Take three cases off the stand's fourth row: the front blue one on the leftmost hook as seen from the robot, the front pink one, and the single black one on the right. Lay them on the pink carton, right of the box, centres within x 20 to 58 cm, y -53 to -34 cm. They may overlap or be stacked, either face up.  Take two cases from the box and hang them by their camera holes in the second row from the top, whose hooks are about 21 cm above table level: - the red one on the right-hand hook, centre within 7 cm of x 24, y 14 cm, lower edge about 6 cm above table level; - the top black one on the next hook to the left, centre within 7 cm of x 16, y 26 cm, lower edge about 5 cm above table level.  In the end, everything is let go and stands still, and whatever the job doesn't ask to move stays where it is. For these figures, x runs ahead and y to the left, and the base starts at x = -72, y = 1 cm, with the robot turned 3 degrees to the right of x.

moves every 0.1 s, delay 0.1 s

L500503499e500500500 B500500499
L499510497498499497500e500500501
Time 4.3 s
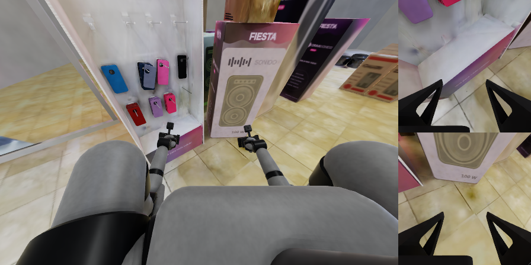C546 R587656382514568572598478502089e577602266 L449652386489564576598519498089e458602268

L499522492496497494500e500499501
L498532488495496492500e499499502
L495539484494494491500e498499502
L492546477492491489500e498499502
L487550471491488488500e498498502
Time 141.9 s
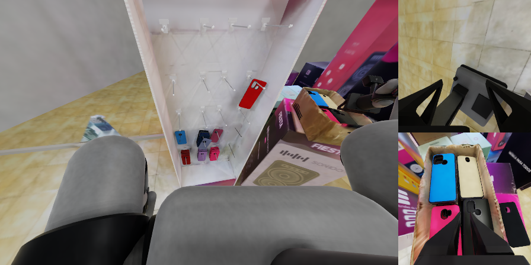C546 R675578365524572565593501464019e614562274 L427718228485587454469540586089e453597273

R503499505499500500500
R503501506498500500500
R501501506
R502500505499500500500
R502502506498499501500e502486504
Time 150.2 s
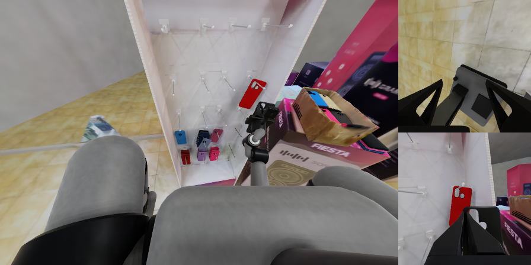C546 R574573367521463590598511482006e551611242 L427718228485587454469540586089e453597273

R484497501503497500500
R475492501505495501500e494499502
R485492500504497500500e502499502 Le501500500
R478492500505495501500
R486494500504497500500e504499502 Le501500500
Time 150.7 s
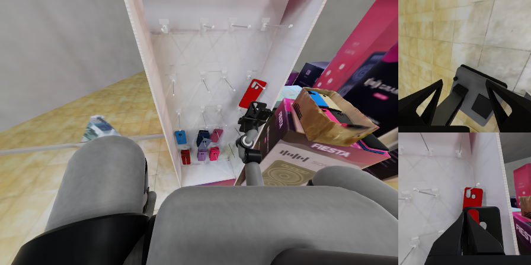C546 R564572367516458589598513489006e551610241 L427718228485587454469540586089e453597273

R477492500505495501500e494499503
R484492500504497501500
R490494501e503499503 Le501500500
R484493498504497500500
R470490495507494501500
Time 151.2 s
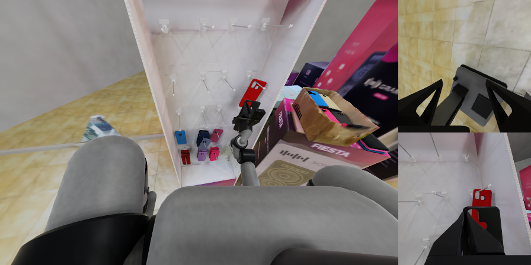C546 R556570367512453588599516495006e551610242 L427718228485587454469540586089e453597273

R465489495507493502500
R479491497505496501500
R492494499503499500500e507499505 Le501500500
R490493497504498500500
R482492495505496500500
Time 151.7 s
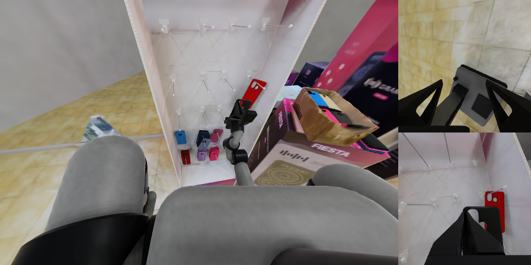C546 R546567365506447585598518504006e552610243 L427718228485587454469540586089e453597273

R481493496504496501500
R486493497503498500500
R489493497503499500500
R492493498503499501500
R493494499503499501500
